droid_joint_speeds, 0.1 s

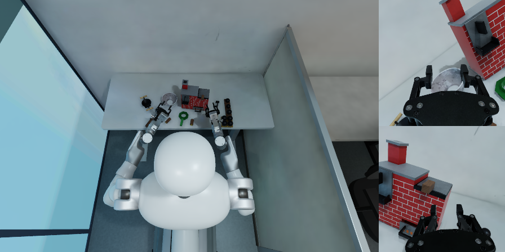R joints 3 17 -18 -104 3 11 -7, 564 -157 158, 98 19 4, 17 -95 26, 33. L joints -11 29 26 -93 -2 -4 -2, 578 124 143, 89 -45 7, -36 -80 -47, 44. Camera -129 -11 1228, 46 -1 -89, 0 -100 1

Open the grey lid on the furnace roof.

[0.33, -0.20, -0.52, 0.07, -0.83, 0.83, -0.51, 0.58, 0.15, 0.45, 0.07, -0.08, 0.66, -0.19, 0.18, 0.41]
